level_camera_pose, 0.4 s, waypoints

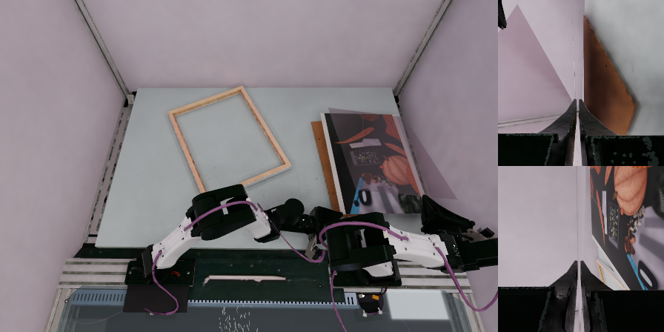R 484 781 334, 25 26 93, -17 96 -22, 2. L 260 891 326, 98 16 -7, -16 99 1, 1. Camera 959, -2 87 50, 100 2 0
R621695333525526593483596478002 L565723332598516493484599501001

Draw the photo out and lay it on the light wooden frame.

R621695333525526593484596478000 L552721337597518516483598496000
